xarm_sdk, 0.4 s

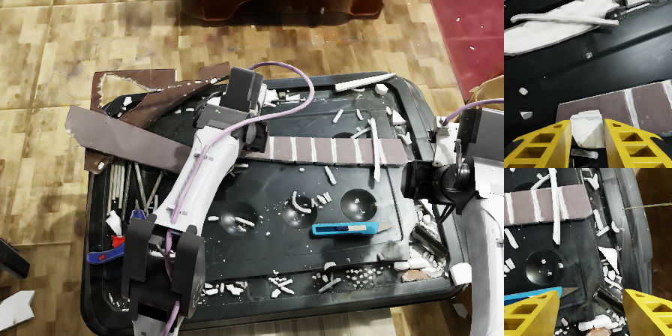R 398 -273 148, 42 -4 -91, -8 -100 0, 51. L 545 50 62, 47 -11 -88, -20 -98 1, 26. Camera 71 17 866, 44 2 -90, 2 -100 -2
right.set_servo_cartesian([398.4, -273.3, 147.8, 179.9, -24.9, -4.8])
right.set_gripper_position(461)
left.set_servo_cartesian([545.0, 50.1, 62.0, 179.3, -28.9, -11.4])
left.set_gripper_position(235)

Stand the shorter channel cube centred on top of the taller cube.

right.set_servo_cartesian([398.5, -273.2, 147.6, 179.9, -24.9, -4.8])
right.set_gripper_position(467)
left.set_servo_cartesian([543.6, 49.7, 58.9, 179.7, -28.7, -11.2])
left.set_gripper_position(197)
